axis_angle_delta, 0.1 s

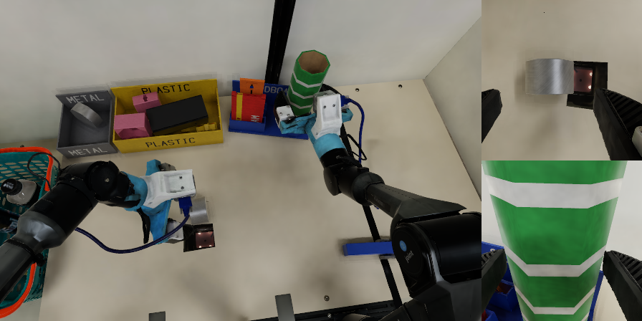R 530 -255 143, 98 9 -17, 9 -100 0, 90. L 294 54 88, 3 -41 -91, -100 -6 0, 82. Camera 114 -36 706, 41 -7 -91, -13 -99 2

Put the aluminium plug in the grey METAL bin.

right position: -3.0 -0.2 0.4; gripper: 9.2
left position: 0.3 -1.6 -2.7; rotation: -0.99 0.08 -0.13 0.4; gripper: 8.3
